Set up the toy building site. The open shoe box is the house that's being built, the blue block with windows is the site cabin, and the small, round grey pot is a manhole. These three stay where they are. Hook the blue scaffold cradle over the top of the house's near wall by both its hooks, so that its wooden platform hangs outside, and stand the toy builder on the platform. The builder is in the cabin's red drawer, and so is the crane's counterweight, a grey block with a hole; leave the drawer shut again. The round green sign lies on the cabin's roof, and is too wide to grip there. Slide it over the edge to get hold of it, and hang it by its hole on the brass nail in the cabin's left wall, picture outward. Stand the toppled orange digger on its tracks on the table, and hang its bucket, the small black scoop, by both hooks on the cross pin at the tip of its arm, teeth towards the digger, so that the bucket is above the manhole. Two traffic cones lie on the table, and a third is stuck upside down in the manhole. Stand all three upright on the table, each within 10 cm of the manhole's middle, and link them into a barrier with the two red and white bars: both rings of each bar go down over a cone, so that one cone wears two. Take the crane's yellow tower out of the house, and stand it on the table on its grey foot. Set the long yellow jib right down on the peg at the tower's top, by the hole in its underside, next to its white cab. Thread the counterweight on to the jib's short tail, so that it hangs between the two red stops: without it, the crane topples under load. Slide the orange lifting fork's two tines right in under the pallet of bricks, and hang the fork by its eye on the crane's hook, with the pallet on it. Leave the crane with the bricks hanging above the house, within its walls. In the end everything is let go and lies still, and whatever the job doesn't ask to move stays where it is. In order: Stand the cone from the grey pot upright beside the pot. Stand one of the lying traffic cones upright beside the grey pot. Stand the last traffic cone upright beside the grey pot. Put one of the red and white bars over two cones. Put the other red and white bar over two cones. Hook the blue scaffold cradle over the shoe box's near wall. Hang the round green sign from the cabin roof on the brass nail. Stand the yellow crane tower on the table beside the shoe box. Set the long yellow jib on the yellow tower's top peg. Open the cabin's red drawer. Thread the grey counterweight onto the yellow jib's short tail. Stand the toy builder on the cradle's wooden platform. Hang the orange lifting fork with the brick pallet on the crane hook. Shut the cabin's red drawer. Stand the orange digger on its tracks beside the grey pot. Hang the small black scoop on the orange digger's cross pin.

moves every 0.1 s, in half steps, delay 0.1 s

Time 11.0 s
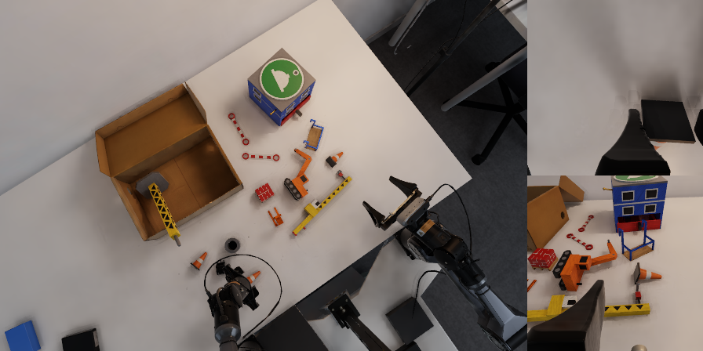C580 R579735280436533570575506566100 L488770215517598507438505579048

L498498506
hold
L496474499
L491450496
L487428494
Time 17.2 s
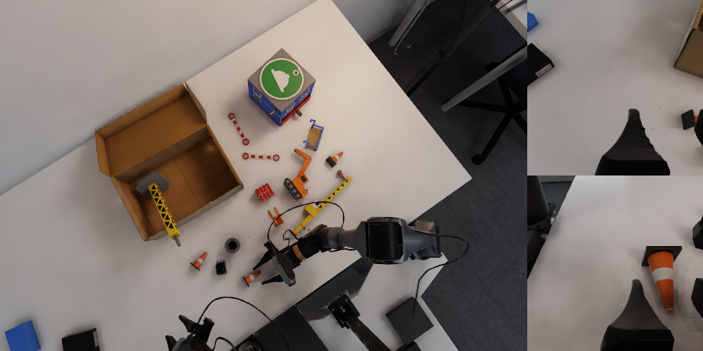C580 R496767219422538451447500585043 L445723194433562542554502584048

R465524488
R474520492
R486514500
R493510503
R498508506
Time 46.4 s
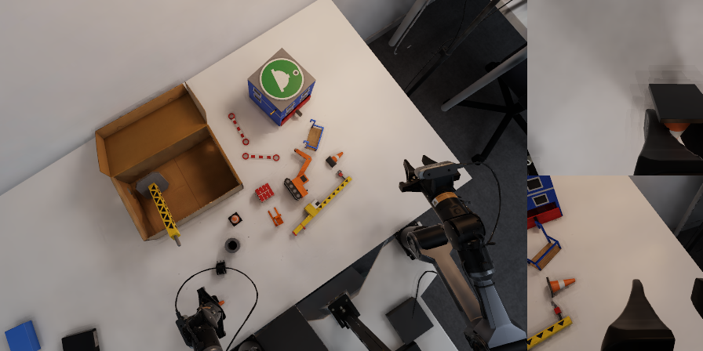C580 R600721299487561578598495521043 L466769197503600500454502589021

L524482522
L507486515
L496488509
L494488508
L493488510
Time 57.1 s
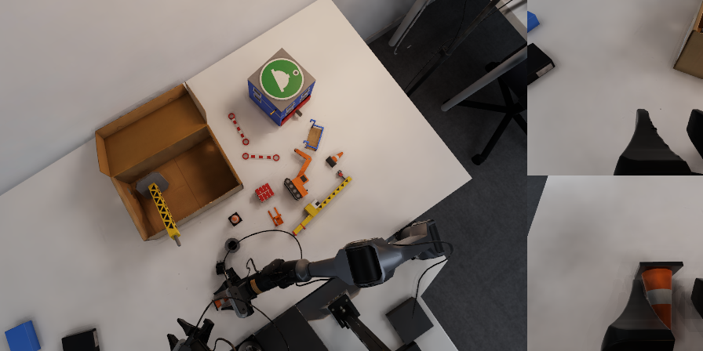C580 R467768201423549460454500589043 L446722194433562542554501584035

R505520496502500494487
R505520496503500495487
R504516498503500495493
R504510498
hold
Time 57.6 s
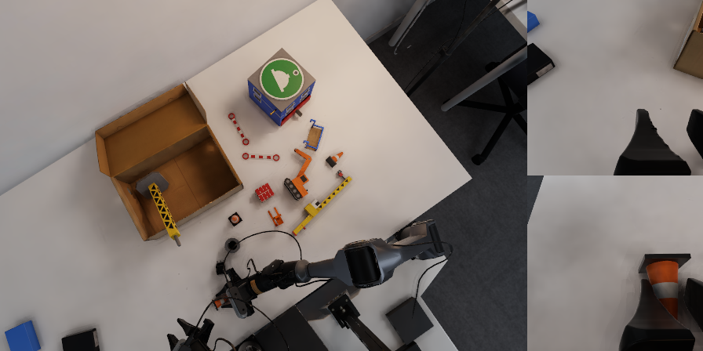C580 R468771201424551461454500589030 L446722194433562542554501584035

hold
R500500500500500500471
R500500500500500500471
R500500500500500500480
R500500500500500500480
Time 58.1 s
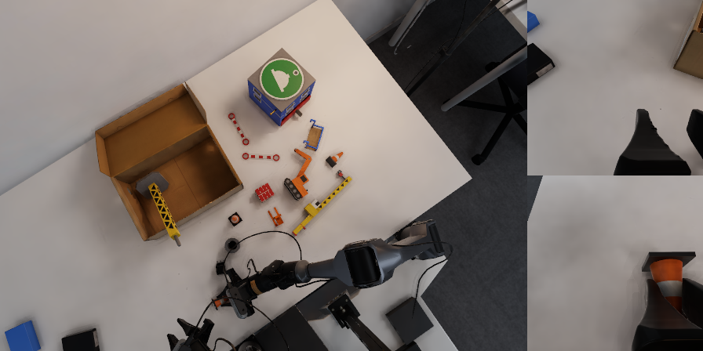C580 R468771200424552461454500589021 L446722194433562542554501584035

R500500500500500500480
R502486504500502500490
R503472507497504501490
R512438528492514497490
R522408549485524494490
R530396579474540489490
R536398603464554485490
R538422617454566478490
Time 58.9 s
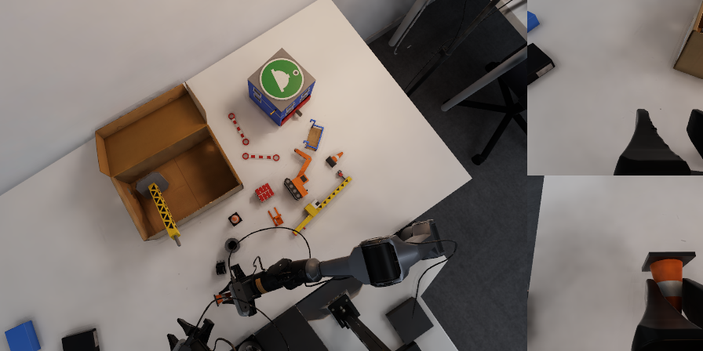C580 R471757207421552467466508594021 L446722194433562542554501584035

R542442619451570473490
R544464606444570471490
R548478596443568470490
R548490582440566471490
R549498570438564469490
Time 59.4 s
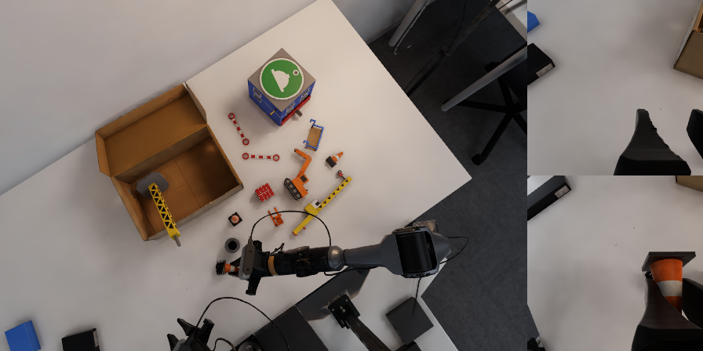C580 R479746227420559487517542589021 L446722194433562542554501584035

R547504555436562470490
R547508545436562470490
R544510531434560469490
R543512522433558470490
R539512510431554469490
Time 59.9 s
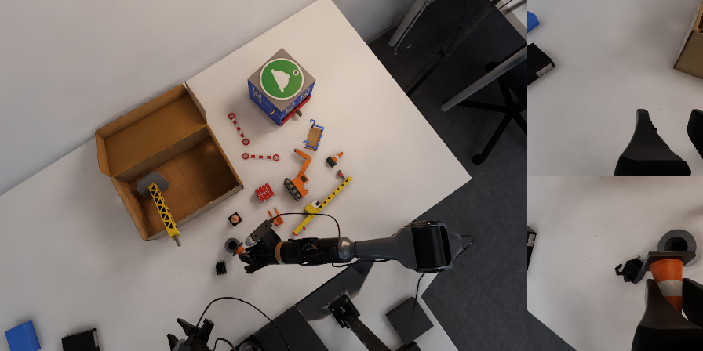C580 R487747236430571492560564548021 L446722194433562542554501584035

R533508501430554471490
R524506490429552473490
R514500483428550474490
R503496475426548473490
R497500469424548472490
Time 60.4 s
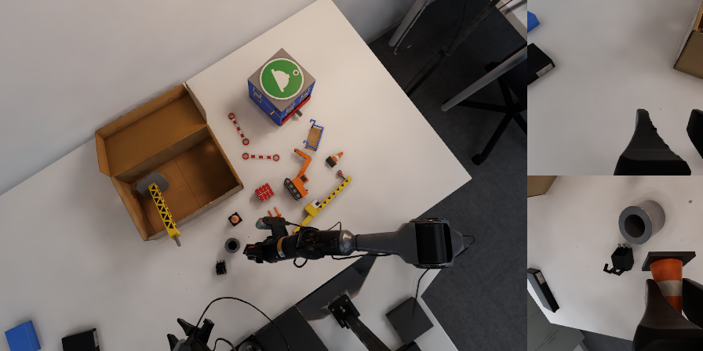C580 R492749235441578481580559491021 L446722194433562542554501584035

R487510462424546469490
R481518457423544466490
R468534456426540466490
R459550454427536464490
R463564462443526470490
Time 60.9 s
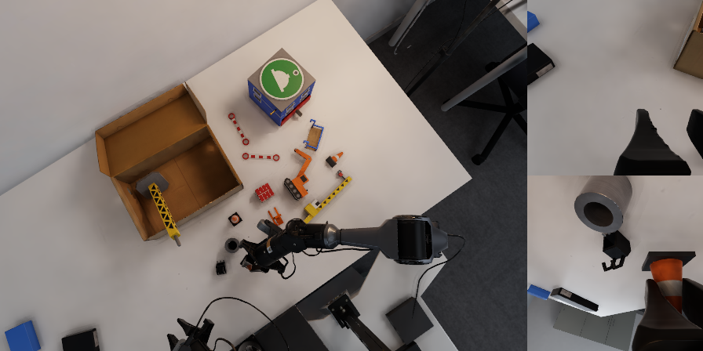C580 R488753227448575460579524443021 L446722194433562542554501584035

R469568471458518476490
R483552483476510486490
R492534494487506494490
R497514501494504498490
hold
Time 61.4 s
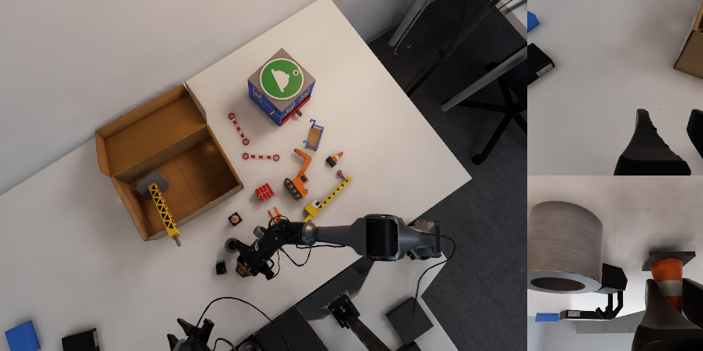C580 R483765222453572449574501432021 L446722194433562542554501584035

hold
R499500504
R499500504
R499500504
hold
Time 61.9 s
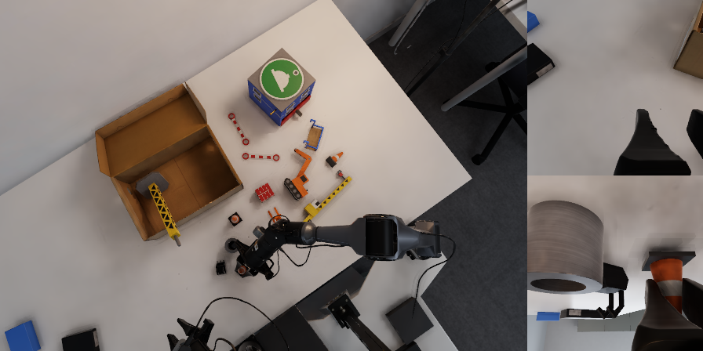C580 R483764222452571449573501432021 L446722194433562542554501584035

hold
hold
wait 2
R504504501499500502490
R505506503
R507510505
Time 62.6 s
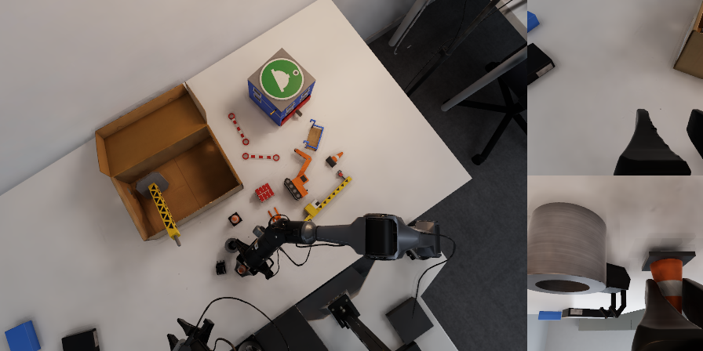C580 R483765223451571449573501432021 L446722194433562542554501584035

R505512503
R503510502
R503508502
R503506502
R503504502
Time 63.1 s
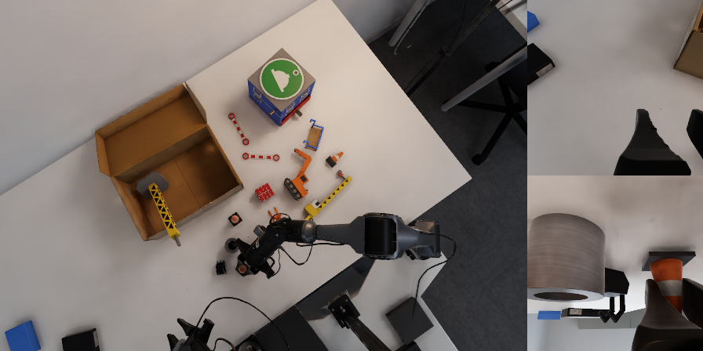C580 R483766223451570448573501432021 L446722194433562542554501584035

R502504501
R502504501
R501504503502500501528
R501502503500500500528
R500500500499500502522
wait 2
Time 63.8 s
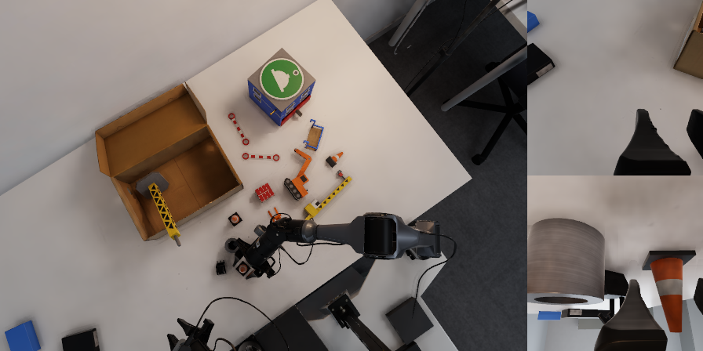C580 R483766223451570448573501432047 L446722194433562542554501584035

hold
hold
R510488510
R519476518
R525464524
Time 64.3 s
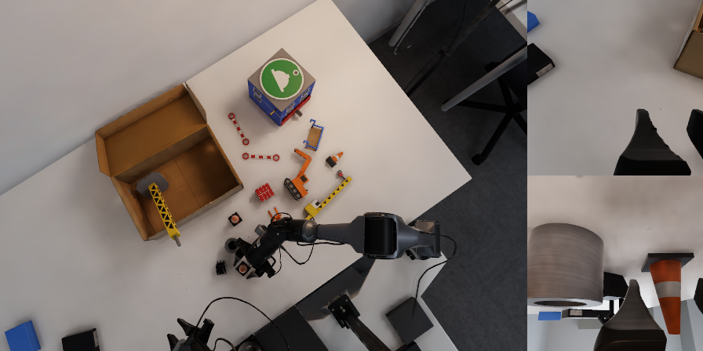C580 R484766224451570449573500431048 L446722194433562542554501584035

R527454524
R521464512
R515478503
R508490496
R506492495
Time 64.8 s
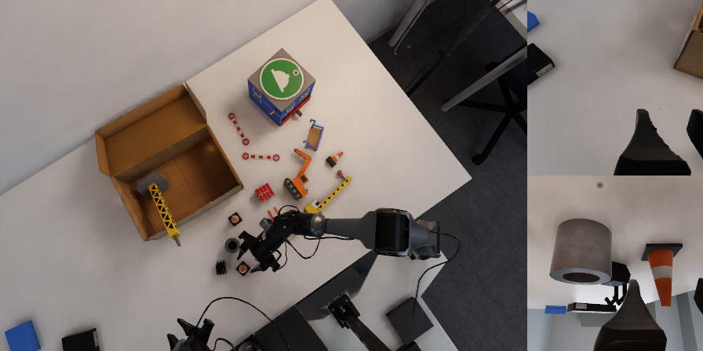C580 R487761228450570449572502431048 L446722194433562542554501584035

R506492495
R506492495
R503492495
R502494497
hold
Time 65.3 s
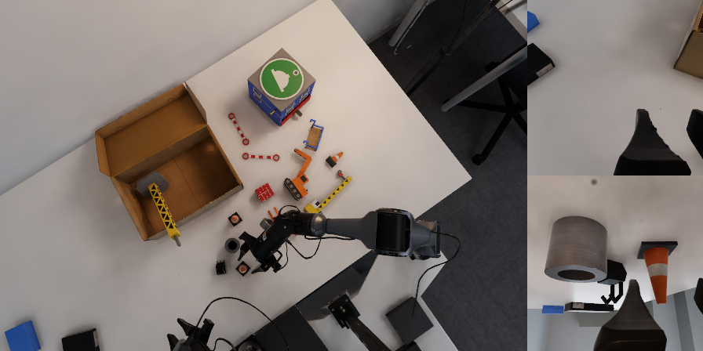C580 R488760228451570448573501432048 L446722194433562542554501584035

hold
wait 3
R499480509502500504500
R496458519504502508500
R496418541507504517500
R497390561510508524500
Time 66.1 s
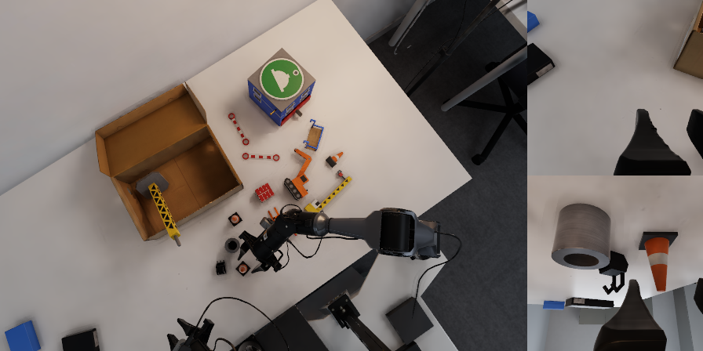C580 R488756229449569449573504432048 L446722194433562542554501584035

R510378580515508527507
R521378592518510527507
R541398606522510520507
R554414615526510515500
R571442622529510508505
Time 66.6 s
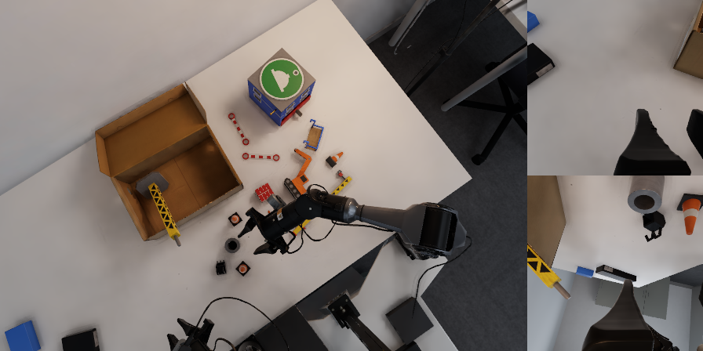C580 R491731247433563461565524428057 L446722194433562542554501584035

R582464625532510500500
R592490624530510492500
R597508623530512484500
R604528616525512478506
R609542612523512474506
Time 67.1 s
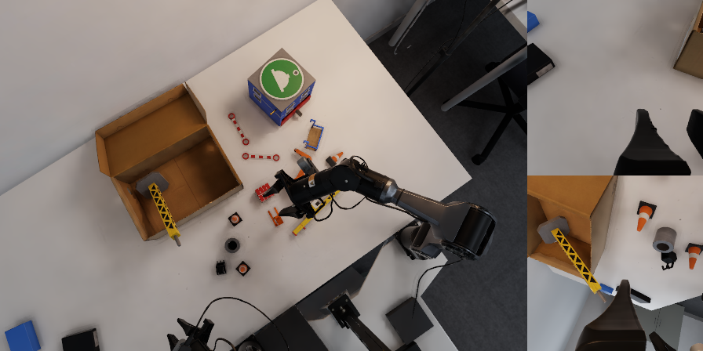C580 R508725273433571480560536429062 L446722194433562542554501584035

R614554603519510469506
R617560598516510467500
R620564590511508464505
R622568584506508460500
R622576577500508458506
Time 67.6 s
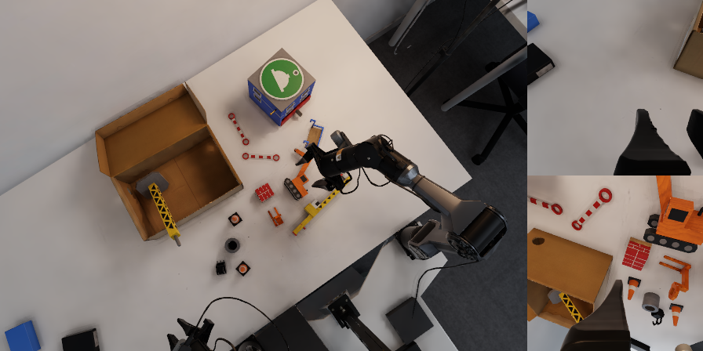C580 R532735294449585493561531427071 L446722194433562542554501584035

R624588574495508458500
R617598569488506458506
R609602568485504458500
R581588556484502467500
R552568548489500478500
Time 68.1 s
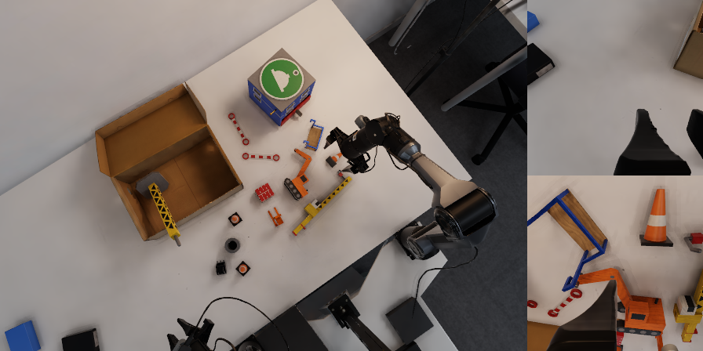C580 R556752308474596489561508422080 L446722194433562542554501584035

R524540532494498488500
R509520518499498494500
R503508509
R500504507
R500504507
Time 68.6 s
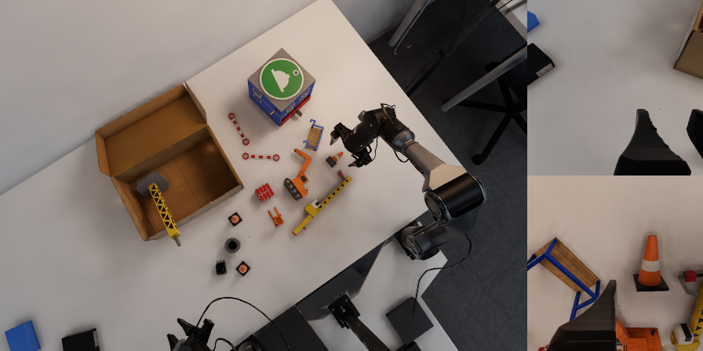C580 R561758312481597485561500421080 L446722194433562542554501584035

R500504507
R498504506
R498504506
R499502504
hold
hold
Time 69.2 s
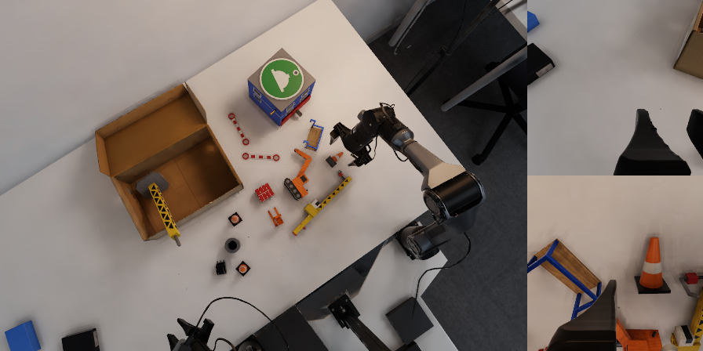C580 R561759312482597485562500422080 L446722194433562542554501584035

hold
R497512501500500500475
R494522501500500500475
R491538496500498500474
R487550494502498501486
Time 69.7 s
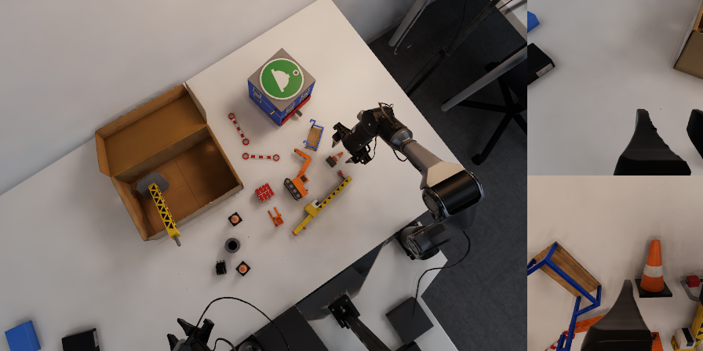C580 R561760313482597485562499422053 L446722194433562542554501584035

R486558485499498502493
R487560484
R487546484
R489534485
R492520487
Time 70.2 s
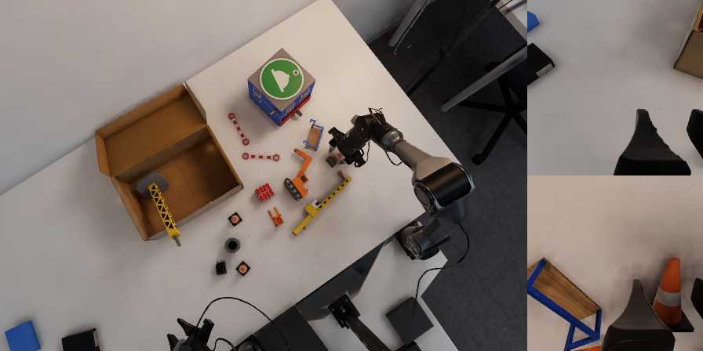C580 R559770312482597486563500423042 L446722194433562542554501584035

R494512488
R496508488
R496506488
R496506488497502501487
R496506488497502501487
